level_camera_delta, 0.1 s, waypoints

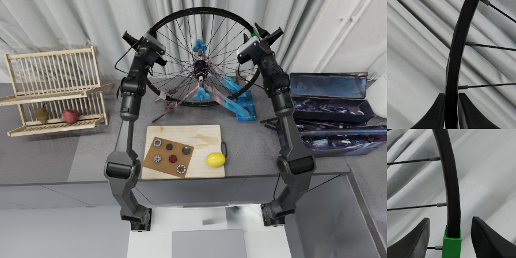R 196 434 648, -24 -16 96, 68 -73 5, 41. L -154 432 640, 17 -16 97, 69 72 -1, 11. Camera 904, -1 86 51, 100 2 0

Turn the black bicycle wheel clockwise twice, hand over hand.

R500500501502500501501 L500500500500500500489
